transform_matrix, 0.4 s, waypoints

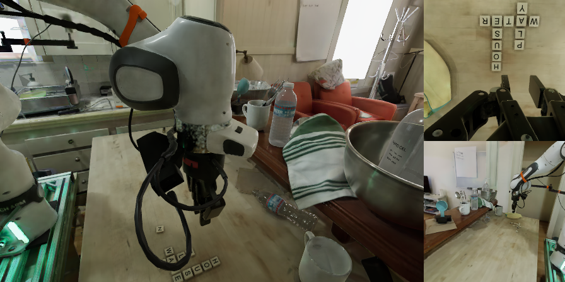R 406 -308 146, 0 0 -100, 0 100 0, 30. Camera 283 -593 477, 39 80 -46, 90 -43 3
matrix: -1.000 0.003 0.000 0.406 0.003 1.000 0.001 -0.308 0.000 0.001 -1.000 0.146; gripper: 0.030

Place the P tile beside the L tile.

done
